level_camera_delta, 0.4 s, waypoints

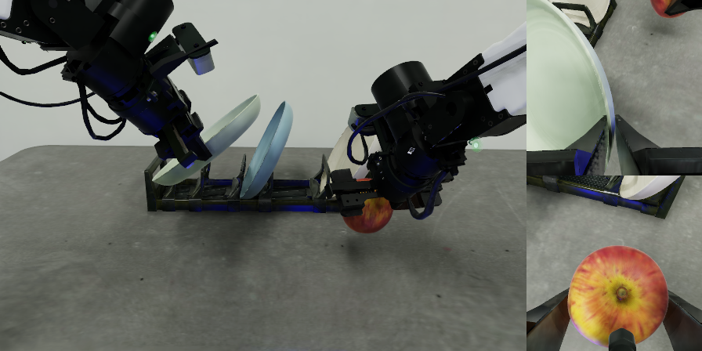R 146 260 566, -16 72 67, 97 0 24, 67. L -77 169 535, 46 70 55, 41 38 -83, 6. Camera 345, 0 35 94, 100 0 0

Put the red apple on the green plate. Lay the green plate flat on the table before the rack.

R495499500500502500489 L518591440508512558494
